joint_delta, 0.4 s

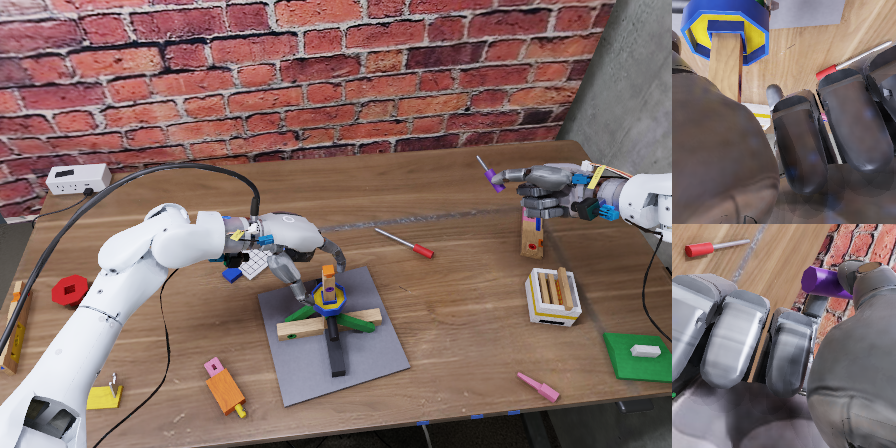R joints -45 -48 17 -115 52 -72 10, 580 -298 301, 28 92 -27, -50 38 78, 13, tips -52 -155 227, -52 -175 228, -26 -147 132, -5 -150 127, 11 -158 120. L joints 17 40 41 -82 18 -43 -41, 504 25 161, -18 -17 -97, 71 -70 -1, 73, tips -84 127 218, -83 214 217, -34 149 119, -14 153 120, 4 157 115. Camera 41 66 873, 64 -10 -76, -15 -99 0

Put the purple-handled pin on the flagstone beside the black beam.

R418547491418452570436487m500500500r500500500l500500500 L500500500500500500500502t500500500i500500500m500500500l500500500
